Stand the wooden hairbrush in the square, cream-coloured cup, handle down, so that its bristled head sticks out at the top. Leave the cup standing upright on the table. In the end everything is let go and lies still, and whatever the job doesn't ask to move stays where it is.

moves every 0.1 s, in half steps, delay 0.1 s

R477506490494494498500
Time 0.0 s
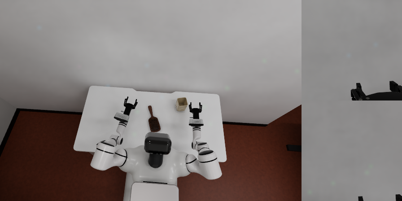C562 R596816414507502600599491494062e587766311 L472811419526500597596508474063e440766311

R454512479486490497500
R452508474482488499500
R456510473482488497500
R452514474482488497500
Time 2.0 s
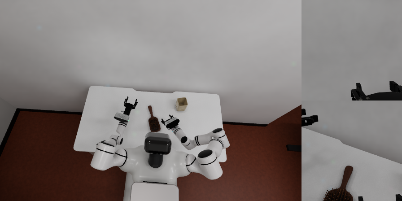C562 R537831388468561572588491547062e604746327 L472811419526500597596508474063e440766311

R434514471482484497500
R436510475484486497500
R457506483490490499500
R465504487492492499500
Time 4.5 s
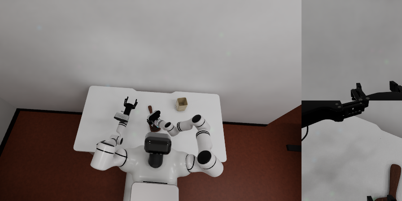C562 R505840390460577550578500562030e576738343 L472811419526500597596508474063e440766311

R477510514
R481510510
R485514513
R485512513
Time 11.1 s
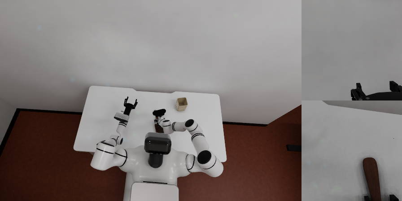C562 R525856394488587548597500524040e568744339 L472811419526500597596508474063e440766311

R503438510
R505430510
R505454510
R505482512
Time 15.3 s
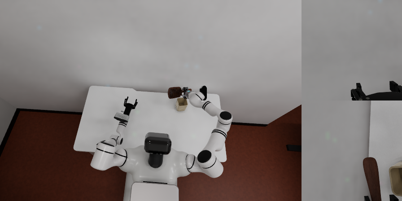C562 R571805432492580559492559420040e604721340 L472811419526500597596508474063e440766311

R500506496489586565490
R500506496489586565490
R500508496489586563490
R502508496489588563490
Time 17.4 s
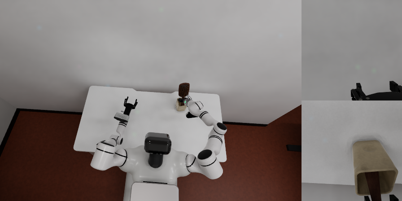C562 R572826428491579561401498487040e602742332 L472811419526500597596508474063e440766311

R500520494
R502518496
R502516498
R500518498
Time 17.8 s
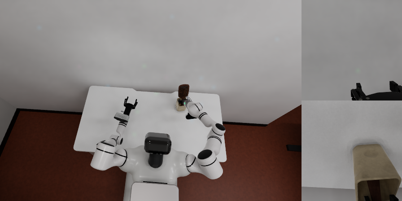C562 R573829427491579561401498487040e600744332 L472811419526500597596508474063e440766311

R498518498
R498518498
R498510500
R498504500
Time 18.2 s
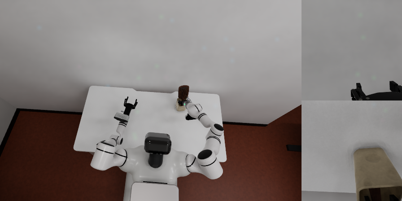C562 R573833427491579561401498487040e599745332 L472811419526500597596508474063e440766311

hold
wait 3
R498500500500498500514
R500500500500500500509
R502500500500500500507
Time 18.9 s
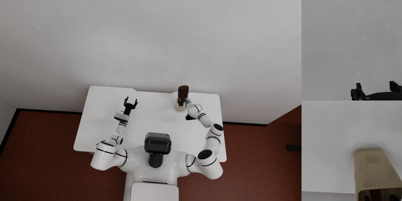C562 R572833427491579561401498487044e599745332 L472811419526500597596508474063e440766311

R500500498
hold
hold
R503494490
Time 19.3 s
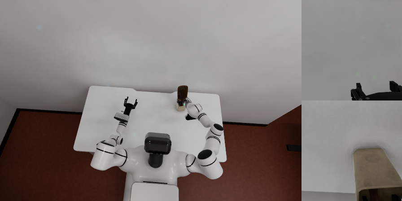C562 R572833427490579561401498487048e599745331 L472811419526500597596508474063e440766311

R504488478500498498500
R511462455
R515438437
R525426430502500496515
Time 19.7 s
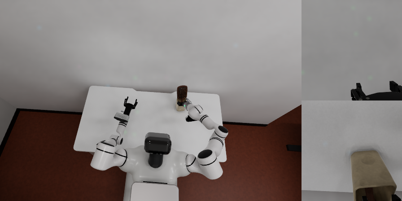C562 R571827421489579561401498485048e606744327 L472811419526500597596508474063e440766311

R531424427502502496515
R523456456500502496509
R519488487
R510500499
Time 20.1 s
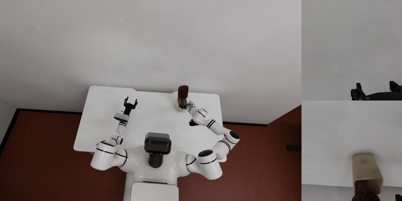C562 R574815410491579561401499486061e616740320 L472811419526500597596508474063e440766311

R504500500
hold
hold
hold
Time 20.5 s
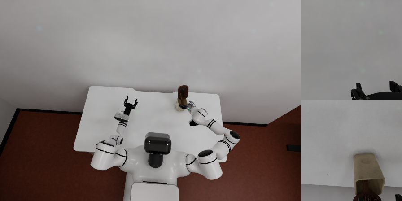C562 R575815410491579561401500486061e616740320 L472811419526500597596508474063e440766311

hold
hold
hold
hold
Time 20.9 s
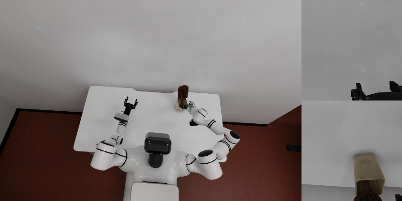C562 R575815410491579561401500486061e616740320 L472811419526500597596508474063e440766311

hold
hold
hold
hold
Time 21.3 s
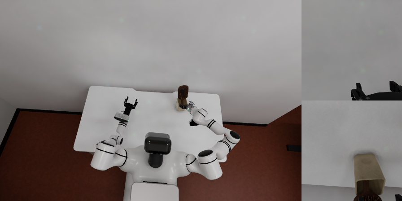C562 R575815410491579561401500486061e616740320 L472811419526500597596508474063e440766311

done
